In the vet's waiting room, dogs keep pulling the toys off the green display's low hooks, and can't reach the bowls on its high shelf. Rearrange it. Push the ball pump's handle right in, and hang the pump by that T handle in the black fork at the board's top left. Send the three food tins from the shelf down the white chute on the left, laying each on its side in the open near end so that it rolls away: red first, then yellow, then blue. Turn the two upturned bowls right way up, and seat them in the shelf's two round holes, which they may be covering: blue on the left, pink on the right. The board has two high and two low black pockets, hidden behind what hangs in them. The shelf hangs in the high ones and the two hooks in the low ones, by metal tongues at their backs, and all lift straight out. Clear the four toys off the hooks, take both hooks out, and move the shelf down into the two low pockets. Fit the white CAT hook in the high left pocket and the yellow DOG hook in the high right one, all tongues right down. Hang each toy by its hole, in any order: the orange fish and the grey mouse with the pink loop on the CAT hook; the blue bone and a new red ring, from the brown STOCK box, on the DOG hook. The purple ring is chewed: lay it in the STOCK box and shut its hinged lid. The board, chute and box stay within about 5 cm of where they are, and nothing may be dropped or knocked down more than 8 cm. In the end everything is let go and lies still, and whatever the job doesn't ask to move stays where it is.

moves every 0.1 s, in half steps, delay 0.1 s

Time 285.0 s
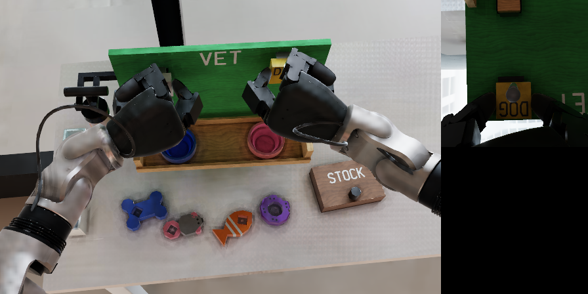C564 R525633339492534594400498493039e579617277 L481638336495533594600500505039e448624262

R504532500498502498490 L500510498
R504532500 L498510498
R500500500500500500490 L500500500500500500490
R500500500500500500490
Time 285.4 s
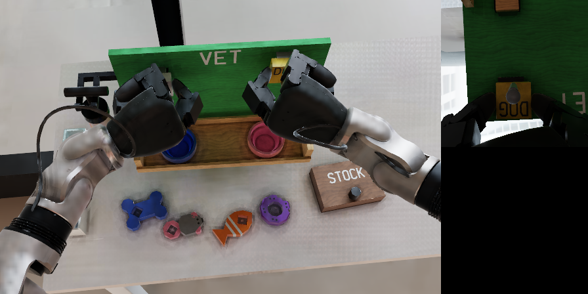C564 R525634339492531595400496493039e579618277 L481638336495533594600500505039e448624262

hold
hold
hold
R502506500498502500490
